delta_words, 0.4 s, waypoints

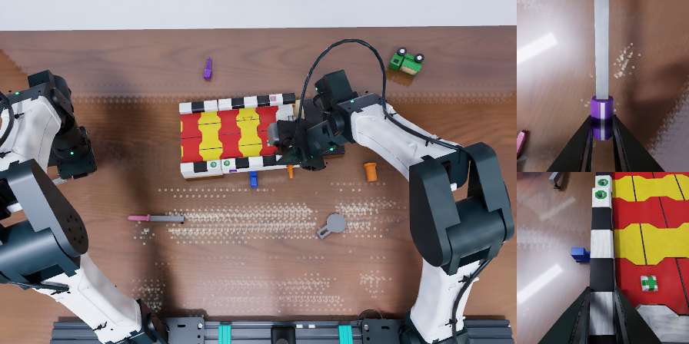R 30 729 308, -73 68 -8, -10 2 99, 22. L -399 727 283, -21 97 -9, -38 0 93, 19. Camera 794, -2 93 35, 100 2 0

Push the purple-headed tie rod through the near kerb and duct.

R left 3 down 2 away 2 tipaway 1 tipright 2 close 22 L right 0 tipaway 0 close 19
